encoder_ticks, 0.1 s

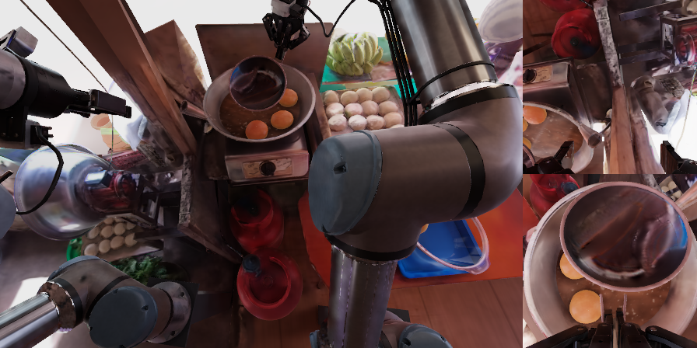R joints 101 -54 40 -78 -79 32, 691 24 351, 1 19 -98, 34 92 18, 6. L joints 71 -127 112 -103 -82 -16, 373 355 427, 50 -3 -87, 1 100 -3, 88. Camera 85 -12 759, 46 10 -88, 11 -99 -5
3202,1434,2500,1156,1150,2418,6,2858,606,3318,876,1112,1862,88

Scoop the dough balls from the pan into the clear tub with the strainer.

3223,1455,2466,1173,1168,2405,0,2858,606,3318,876,1112,1862,88
